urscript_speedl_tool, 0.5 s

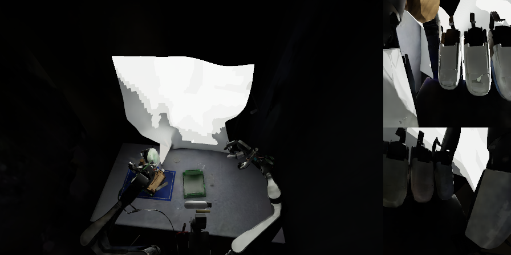R 232 940 579, -91 -35 -24, 25 -1 -97, 39, tips 43 105 70, 46 40 77, 26 76 6, 41 75 -7, 54 72 -21. L -278 887 481, -29 95 11, 43 3 90, 18, tips 43 -93 68, 44 -48 68, 25 -71 7, 30 -78 -18, 50 -69 -22. Camera 1209, 0 77 64, 100 -1 0

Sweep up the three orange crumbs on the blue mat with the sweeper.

speedl(in_tool([0.000, 0.000, 0.000, 0.00, 0.00, 0.00]), a=5) # right
rq_move(135) # right
set_thumb([0.000, 0.000, 0.000]) # right
set_index([0.000, 0.000, 0.000]) # right
set_middle([0.000, 0.000, 0.000]) # right
set_ring([0.000, 0.000, 0.000]) # right
set_little([0.000, 0.000, 0.000]) # right
speedl(in_tool([0.102, -0.045, 0.035, 0.12, 0.00, -0.35]), a=5) # left
rq_move(255) # left
set_thumb([0.000, 0.000, 0.000]) # left
set_index([0.000, 0.000, 0.000]) # left
set_middle([0.000, 0.000, 0.000]) # left
set_ring([0.000, 0.000, 0.000]) # left
set_little([0.000, 0.000, 0.000]) # left
